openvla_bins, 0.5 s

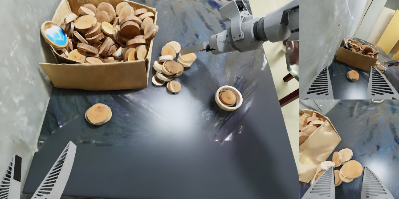R 158 -179 678, -50 -2 87, 84 -27 48, 86. L -217 112 381, -6 -70 71, 95 -25 -17, 119. Camera 592, 6 -43 -90

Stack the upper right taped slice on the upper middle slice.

128 128 133 128 128 129 185 128 128 128 128 128 128 252
